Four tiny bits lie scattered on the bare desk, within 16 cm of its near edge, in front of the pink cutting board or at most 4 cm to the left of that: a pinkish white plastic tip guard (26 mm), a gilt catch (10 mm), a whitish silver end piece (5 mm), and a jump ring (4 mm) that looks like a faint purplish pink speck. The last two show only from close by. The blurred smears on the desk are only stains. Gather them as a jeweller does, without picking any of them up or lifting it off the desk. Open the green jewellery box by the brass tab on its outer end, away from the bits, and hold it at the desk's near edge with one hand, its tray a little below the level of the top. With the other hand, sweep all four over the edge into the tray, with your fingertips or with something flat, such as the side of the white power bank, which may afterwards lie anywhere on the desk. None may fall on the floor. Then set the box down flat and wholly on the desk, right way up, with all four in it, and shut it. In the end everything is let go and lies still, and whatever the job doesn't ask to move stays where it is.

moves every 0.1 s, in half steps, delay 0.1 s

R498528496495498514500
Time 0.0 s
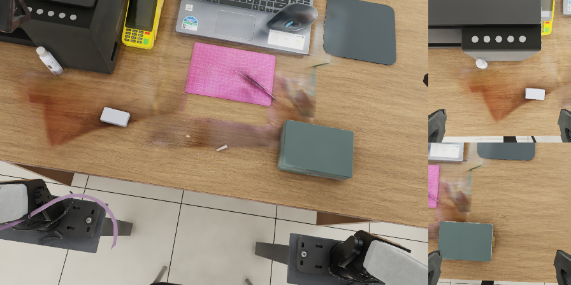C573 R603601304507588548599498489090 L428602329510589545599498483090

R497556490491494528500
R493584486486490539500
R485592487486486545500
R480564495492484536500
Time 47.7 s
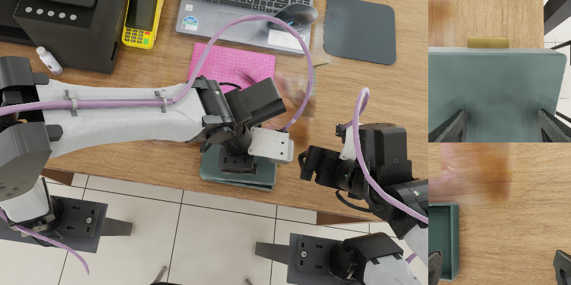C573 R574660287488590542596521482089 L535659287544589487483493402056

R539472516491490512500 L544548508506496492500
R539474514489486513500 L534536508506496492500
R532476510493488510500 L528534509506496492500
R514484505498488504500 L522540507506496494500
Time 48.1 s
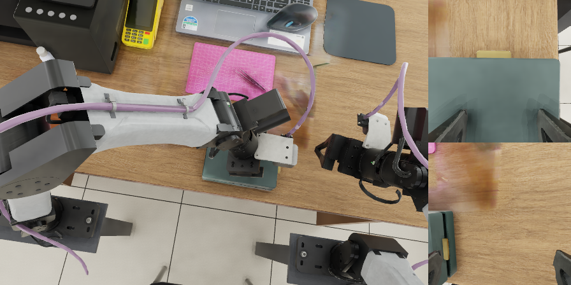C573 R582656291481591537594528480089 L539666287546588487483494402056

R496494494500488502500 L514534505506496496500
R498496494498494500500 L506528502504496498500
R504496498 L478504503
R506496498 L456482506502496504500
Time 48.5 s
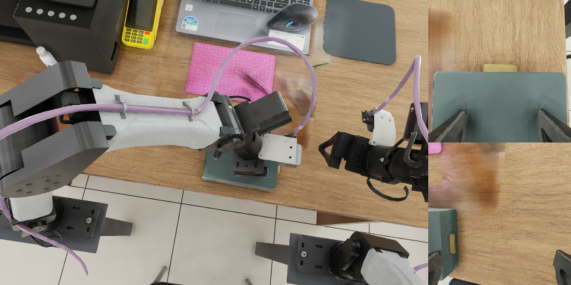C573 R580656290477590536594530486089 L542667288549586489483497401056

R508496500 L454482506502496506500
R506498502 L446462505502496506500
R506498502 L449448511
R504500500 L447442513
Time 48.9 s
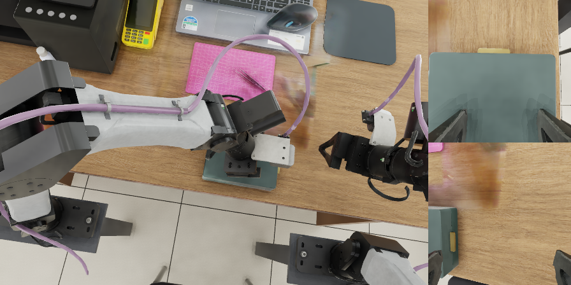C573 R580655290477591536595529486089 L536664287546588488485495401056

R504500500 L457450512
R504502500 L464462508
R504502500 L466474504
L466478502
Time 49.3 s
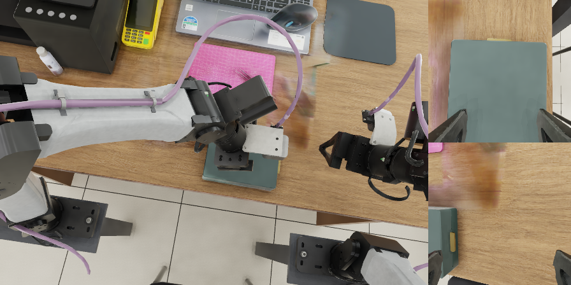C573 R580655290478591536595529486089 L531657289547588490486496401056

L472474503
L476474503
L478474503
L478476503
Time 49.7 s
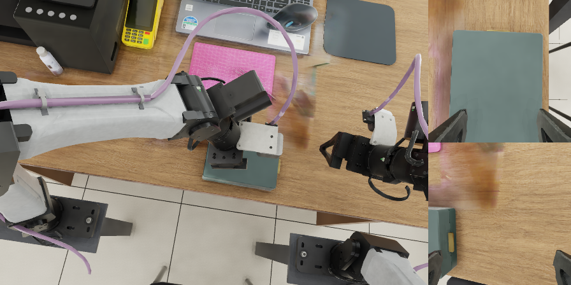C573 R581655290478591536595528486089 L528654289546588490486496401056

L478478503
L482482501
L486486501
L488490501
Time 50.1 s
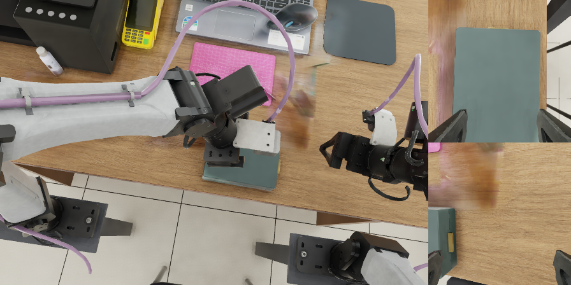C573 R581656290478591535595528486089 L527653289546588490486496401056

L490490501
L492490502
L492490502
L494490502
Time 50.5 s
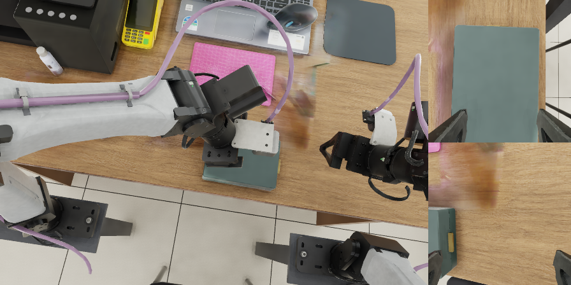C573 R581656290478591535595528486089 L526652289546588490485496401056

L498492502
hold
hold
hold
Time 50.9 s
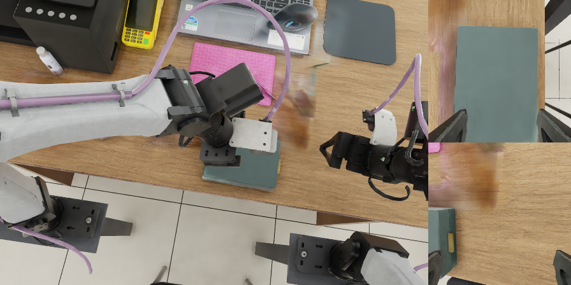C573 R581655290478591536595528486089 L525651289547588490485496401056

hold
hold
hold
hold
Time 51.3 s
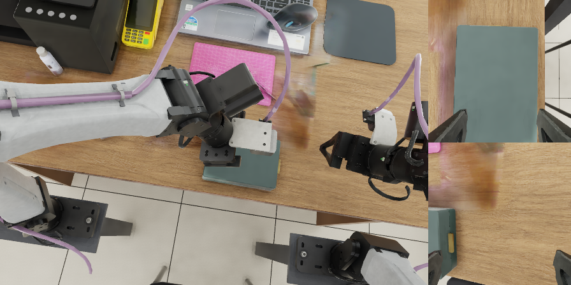C573 R581655290478591536595528486089 L525651289547588490485496401056

hold
hold
hold
hold
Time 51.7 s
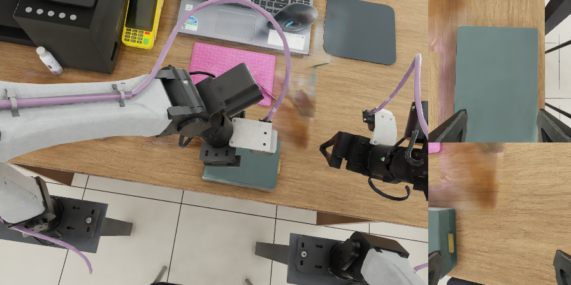C573 R581655290478591536595528486089 L525651289547588490485497401056

hold
hold
hold
hold
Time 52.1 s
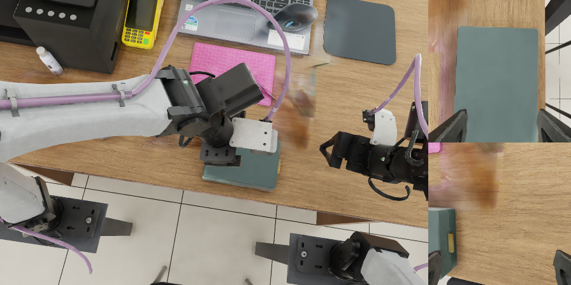C573 R581655290478591536595528486089 L525651289547588490485497401056

done
